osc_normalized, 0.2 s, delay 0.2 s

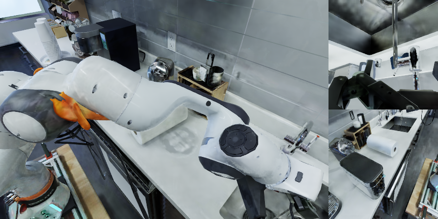R 591 -617 189, 55 -46 -70, 64 77 -1, 88. Camera 163 -527 698, 48 56 -68, 76 -65 0

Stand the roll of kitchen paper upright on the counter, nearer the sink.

[-0.004, 0.000, 0.009, -0.009, -0.004, 0.004, -0.99]
